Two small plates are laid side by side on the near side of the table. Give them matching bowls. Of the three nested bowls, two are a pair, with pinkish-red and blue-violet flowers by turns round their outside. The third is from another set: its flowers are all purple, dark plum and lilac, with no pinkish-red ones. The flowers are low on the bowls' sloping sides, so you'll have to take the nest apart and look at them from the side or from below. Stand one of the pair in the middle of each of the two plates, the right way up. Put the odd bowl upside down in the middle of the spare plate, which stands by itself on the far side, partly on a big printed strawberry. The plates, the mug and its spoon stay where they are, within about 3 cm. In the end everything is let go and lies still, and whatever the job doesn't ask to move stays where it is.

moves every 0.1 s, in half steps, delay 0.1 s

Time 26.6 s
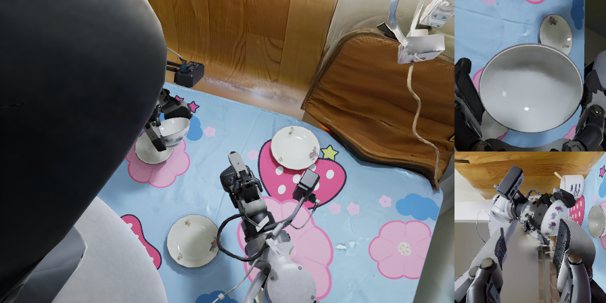C564 R503685336466500594500600500052e482681211 L476703353554560441475445420103e376636360

L538476482460474498490
L535478483459474499490
L534480480459476499490
L536480481459476499490
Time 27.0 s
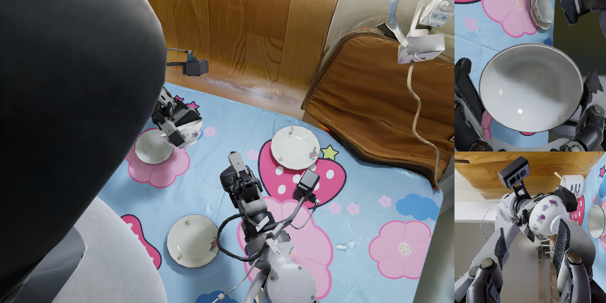C564 R503685336466500594500600500052e482681211 L484697350567541438488423437103e378640359

L536478481457474498490
L535478479457474498490
L534478478459476499490
L535476479458476497490
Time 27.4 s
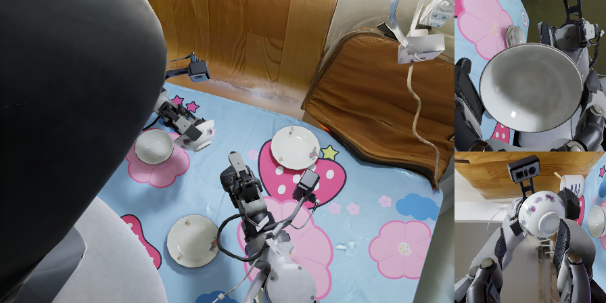C564 R503685336466500594500600500052e482681211 L492692346579522442498407462103e378644356

L537476480458474497490
L532480481464478498490
L526480483469482498490
L519484488478488499490
